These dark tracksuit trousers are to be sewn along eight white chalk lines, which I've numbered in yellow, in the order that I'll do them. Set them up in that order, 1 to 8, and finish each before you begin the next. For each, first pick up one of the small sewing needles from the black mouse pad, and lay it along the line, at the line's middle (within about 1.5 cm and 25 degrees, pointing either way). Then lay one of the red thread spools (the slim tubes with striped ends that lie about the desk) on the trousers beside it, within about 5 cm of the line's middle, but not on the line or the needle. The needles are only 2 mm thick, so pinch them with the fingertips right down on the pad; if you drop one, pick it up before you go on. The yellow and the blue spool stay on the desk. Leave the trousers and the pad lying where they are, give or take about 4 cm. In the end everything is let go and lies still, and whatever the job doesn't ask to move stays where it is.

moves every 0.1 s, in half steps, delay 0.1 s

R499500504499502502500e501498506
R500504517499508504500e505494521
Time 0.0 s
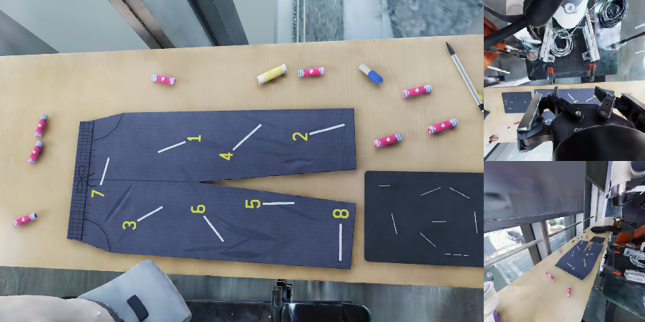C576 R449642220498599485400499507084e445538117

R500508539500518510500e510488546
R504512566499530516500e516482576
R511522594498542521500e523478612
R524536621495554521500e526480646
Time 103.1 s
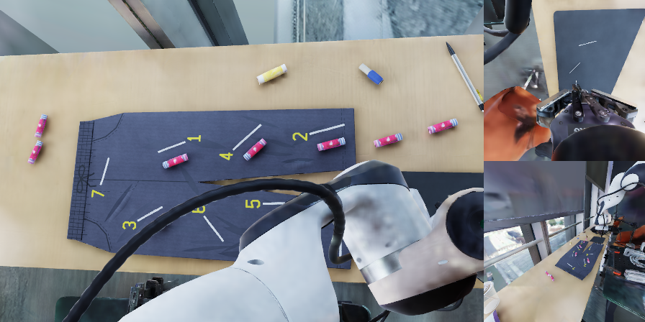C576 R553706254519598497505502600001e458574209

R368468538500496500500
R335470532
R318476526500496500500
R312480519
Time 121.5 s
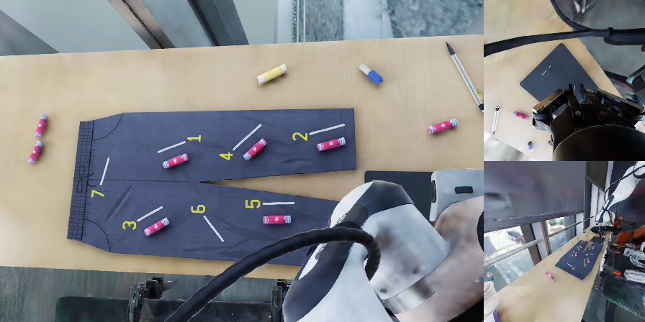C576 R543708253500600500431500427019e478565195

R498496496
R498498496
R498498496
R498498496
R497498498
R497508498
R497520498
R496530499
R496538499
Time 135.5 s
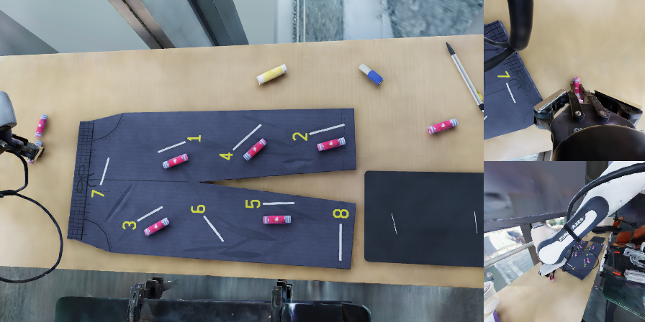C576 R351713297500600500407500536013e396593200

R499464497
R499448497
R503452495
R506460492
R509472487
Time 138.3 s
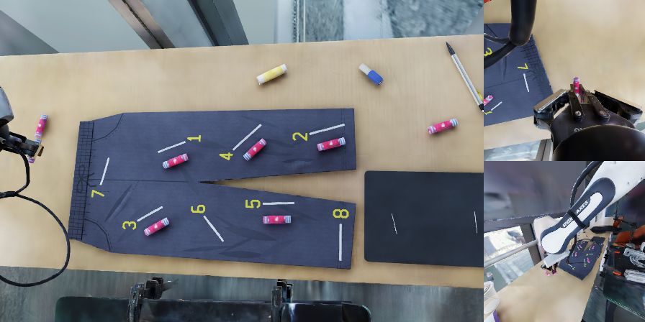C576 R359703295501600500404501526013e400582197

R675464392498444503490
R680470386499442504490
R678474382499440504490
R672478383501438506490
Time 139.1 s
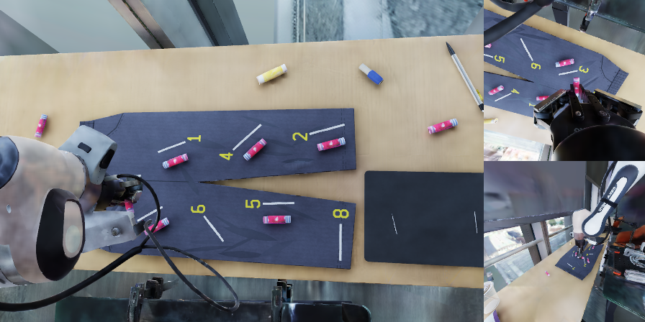C576 R412701268502600498405502468013e422554187

R643510418505446506490
R623516434505454506490
R585520457507466505490
R560522476505474503490
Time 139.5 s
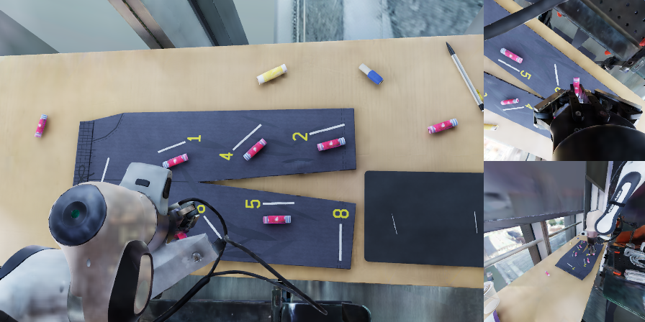C576 R435705254501600497417500444013e433550185

R531522494505484503490
R514520507506490502490
R506516516508496503490
R504512519506500502490
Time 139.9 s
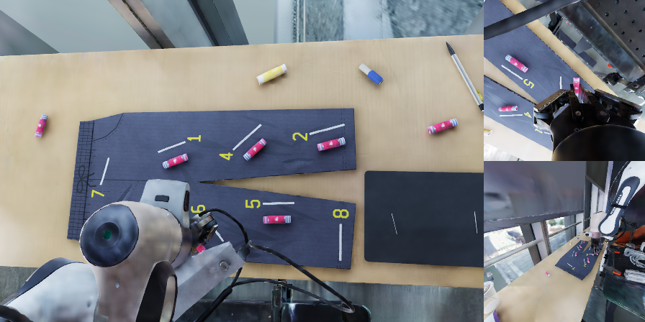C576 R441708250501600497423499436013e437550186

R504508519506502502490
R504504522506502502490
R504504522506502502490
R504504522506504502490
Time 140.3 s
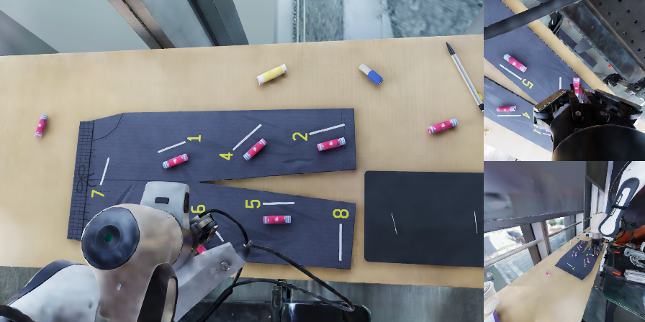C576 R441709250501600498424499435013e437550187

R505504518
R503504514
R499502512
R498502511
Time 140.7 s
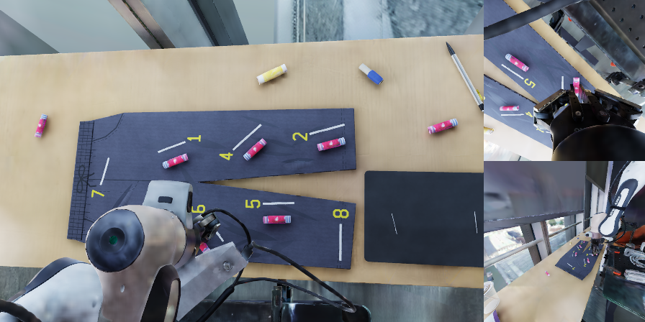C576 R442709251500600500423500436013e437550187

R497500508
hold
hold
hold
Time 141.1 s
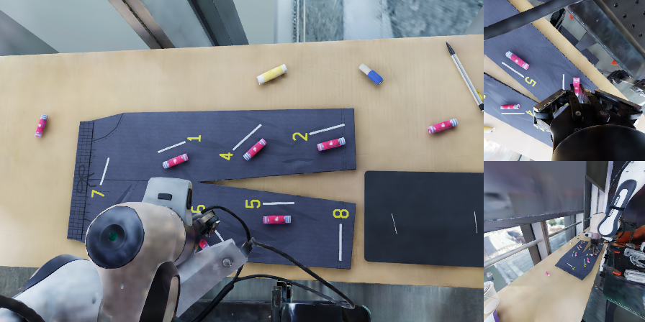C576 R441709253500600501423500436013e437551188

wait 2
R501506498
R501512498
R501512498499502502514
R500508500500502500514
R502490501500500500514
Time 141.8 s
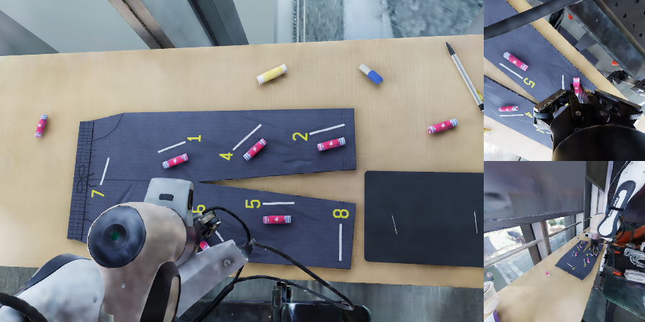C576 R441710252500600500422500437016e437551189

R501474503500500500508
R511462502
R517450500500502500500
R553442497498508499500
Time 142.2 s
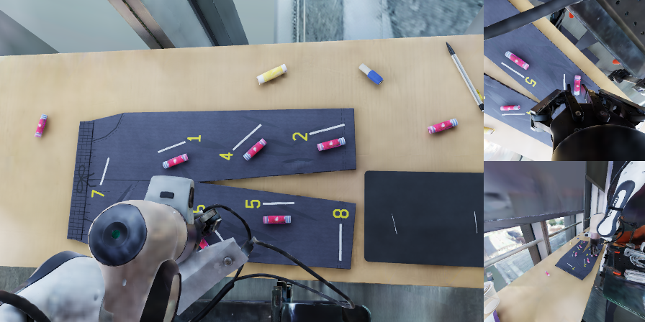C576 R442709253500600501422500438027e437551188

R583438496498512499500
R624444495497518501493
R653450496497524501493
R673462499497526501494
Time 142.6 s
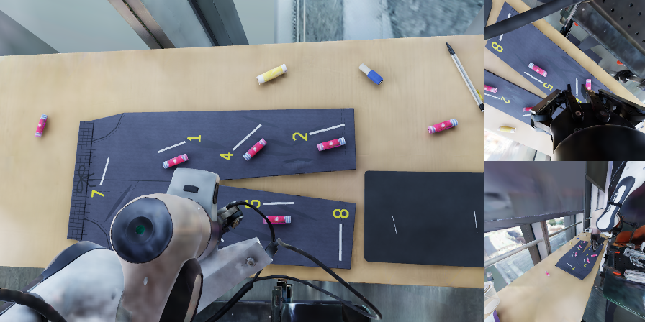C576 R455703255500600501417501444023e441549185

R677472503497526501500
R674482505496526502500
R670492510496528502500
R670504514496528502500
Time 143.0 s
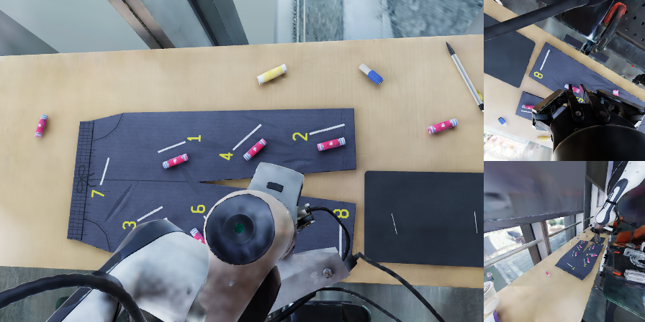C576 R483699256501600502410501457020e450548185

R673514516496528502500
R667524518496526502500
R665532518496526502500
R642536519496522502500
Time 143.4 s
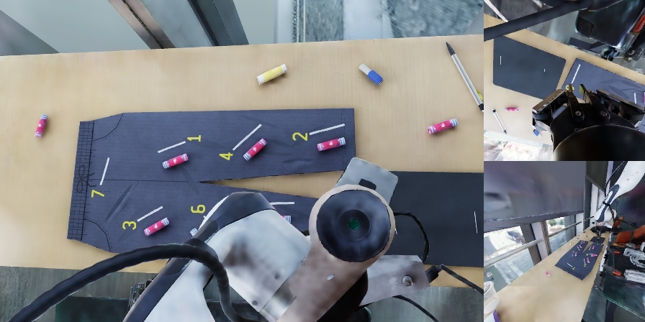C576 R509699257500600502404501471020e459553190

R620540519496518502500
R582540518496512502500
R552540516496508502500
R524528514
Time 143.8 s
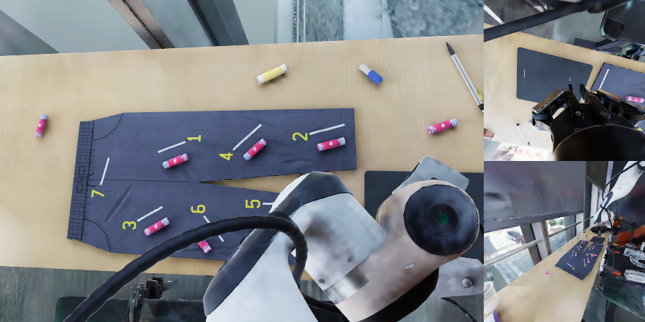C576 R528704258501600501402501481020e466560196

R507516512
R499506509
R497498505
R496496502
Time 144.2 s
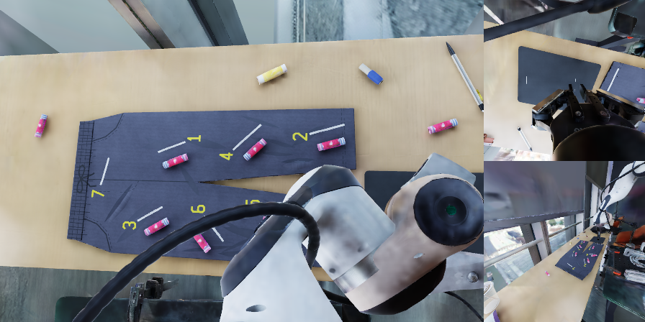C576 R530708260501600500402501482020e468564199

R497496501
hold
hold
hold
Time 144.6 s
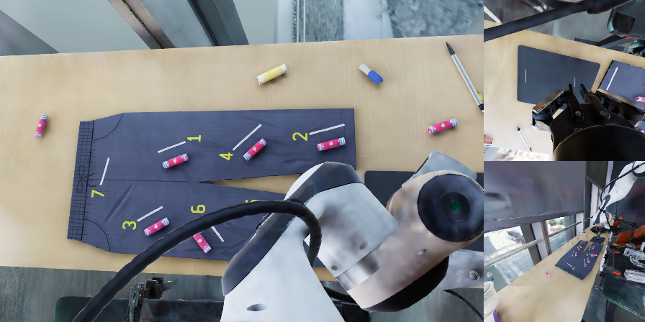C576 R530707260500600500402500482020e468564199

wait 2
R498510499
R499522497
R499532497
R502538497
R506534499
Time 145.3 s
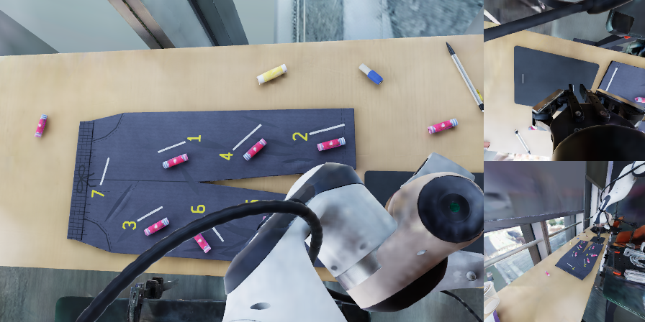C576 R529709259498600499402498482020e469565199

R509528504
R512520508503498495500
R512516508503498495500
R512512508503498495500
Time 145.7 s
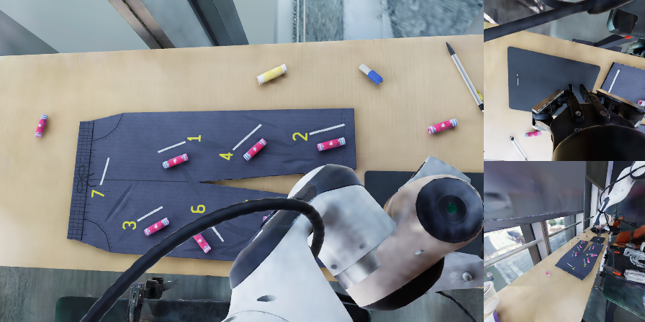C576 R528712259497600499402497483020e469567200

R511512505502498494500
R511512505502498494500
R511512505502498494500
R509512504502498494480
R506512502501498496480
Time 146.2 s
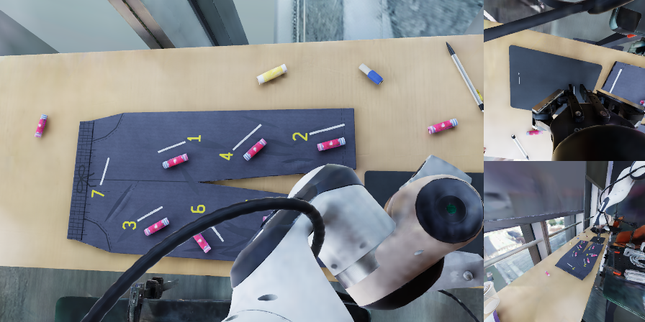C576 R529712259498600500402498482019e470567200

R503512499499498497482
R496512495498498499491
R493498493
R493486493
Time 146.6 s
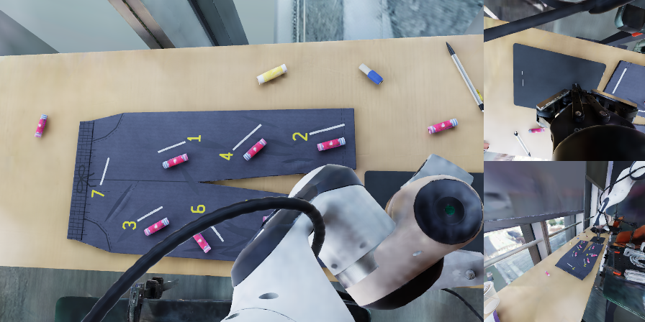C576 R530712260500600501402501482001e469567201

R493466493
R493448493
R493448493
R493450493
R491456489
R490462486
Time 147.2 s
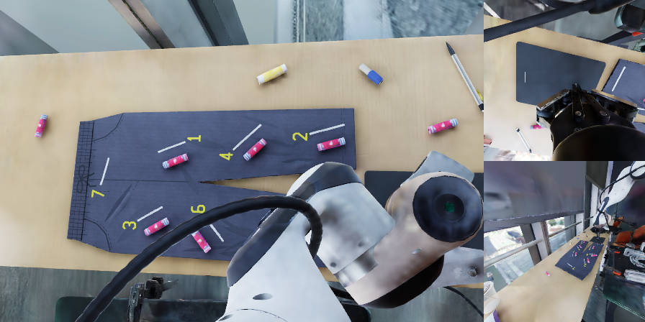C576 R531710261501600501402501481001e469566200

R491466484
R491466484
R490468486
R491476489
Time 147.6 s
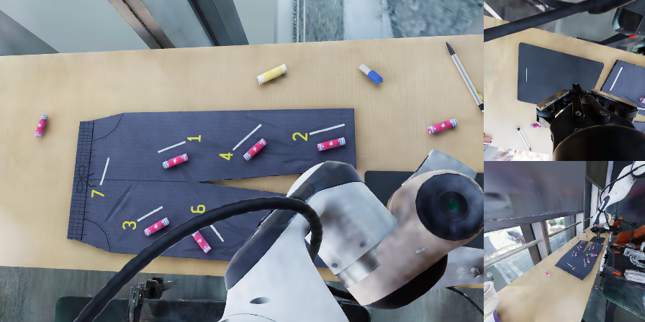C576 R531708261501600500402501480001e468565199

R491486492
R495498494
R499504497
R503508499
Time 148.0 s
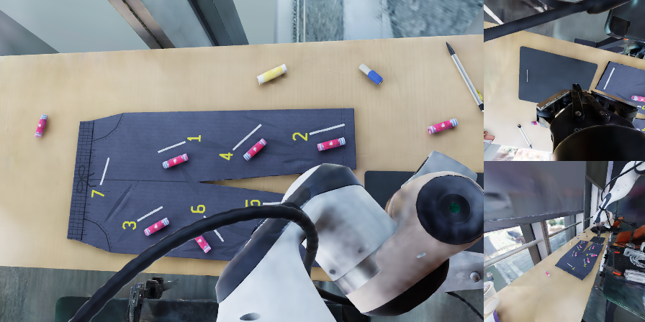C576 R529705259500600500402500481001e467562197

R505506503
R507504505
R505504506
R505504506
R505504506
R505504506
R505504506
R494492508
R484482509500502500499
R445470516500506500499
